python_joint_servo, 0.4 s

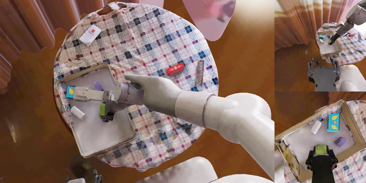R joints 47 -4 -85 -34 38 34 19, 457 77 27, 17 33 -93, 89 -46 0, 46. L joints 58 20 2 -126 -11 12 3, 257 214 194, 80 -13 -58, -17 -99 -1, 70. Camera 146 89 1277, 25 -11 -96, -40 -92 0
right.servo_j([0.820, -0.069, -1.479, -0.591, 0.657, 0.602, 0.329])
right.gripper.move(0.046)
left.servo_j([1.013, 0.345, 0.031, -2.206, -0.190, 0.218, 0.057])
left.gripper.move(0.070)

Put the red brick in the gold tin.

right.servo_j([0.855, 0.077, -1.463, -0.845, 0.671, 0.720, 0.307])
right.gripper.move(0.061)
